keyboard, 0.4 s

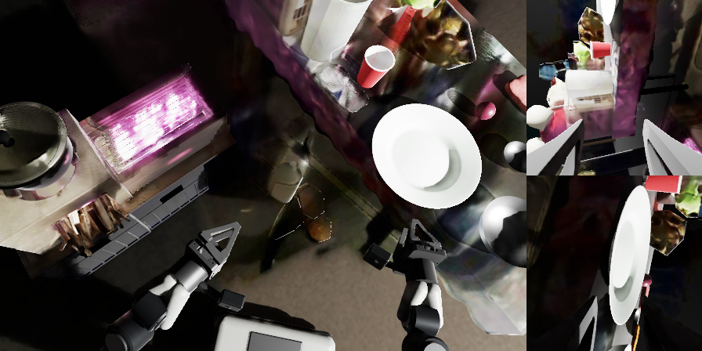R 390 714 133, 17 39 91, 7 -92 38, 35. L -4 658 109, 67 24 70, -17 97 -17, 47. Base. Camera 1212, 8 94 33, 100 -9 0

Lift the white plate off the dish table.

R> d41 f12 w23 k6 e2 j1 x1
